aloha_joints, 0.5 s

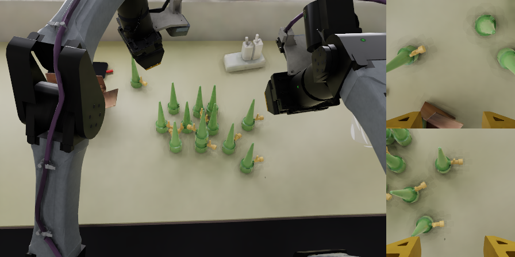R joints 4 71 68 -58 -3 -5, 298 -178 215, 48 9 -87, 18 -98 0, 34. L joints -15 127 131 -84 2 48, 444 91 180, 16 -8 -98, -88 -47 -11, 33. Camera -118 3 705, 58 -2 -81, 0 -100 2
[-0.256, 2.218, 2.292, -1.470, 0.034, 0.836, 0.36, 0.072, 1.247, 1.195, -1.011, -0.053, -0.088, 0.37]

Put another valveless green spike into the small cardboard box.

[-0.325, 2.250, 2.181, -1.372, 0.124, 0.708, 0.36, 0.072, 1.247, 1.195, -1.011, -0.053, -0.088, 0.36]
